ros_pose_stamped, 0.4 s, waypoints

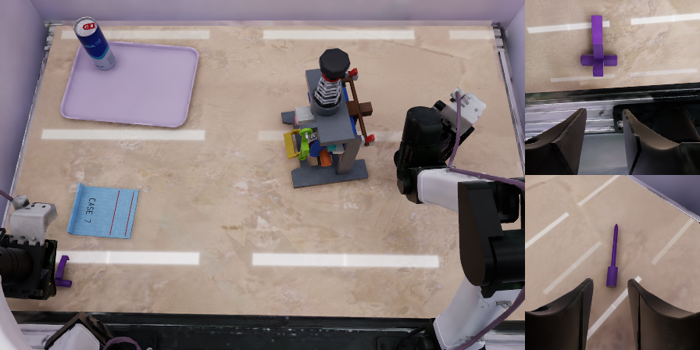R 452 -376 53, 66 -68 -32, -72 -70 -1, 36. L 105 411 89, 17 0 -99, -7 -100 -1, 36. Camera 1 -10 907, 37 3 -93, 2 -100 -2
right_pose: {position: {x: 0.4518, y: -0.3764, z: 0.0528}, orientation: {x: 0.747, y: -0.318, z: 0.540, w: 0.223}}
right_gripper: {position: 0.0361}
left_pose: {position: {x: 0.1047, y: 0.4107, z: 0.0887}, orientation: {x: -0.996, y: 0.036, z: -0.086, w: 0.001}}
left_gripper: {position: 0.0361}

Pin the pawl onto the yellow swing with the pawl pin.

right_pose: {position: {x: 0.4517, y: -0.3764, z: 0.0529}, orientation: {x: 0.746, y: -0.318, z: 0.540, w: 0.223}}
right_gripper: {position: 0.0356}
left_pose: {position: {x: 0.1175, y: 0.4150, z: 0.0732}, orientation: {x: -0.994, y: 0.042, z: -0.101, w: -0.003}}
left_gripper: {position: 0.0364}
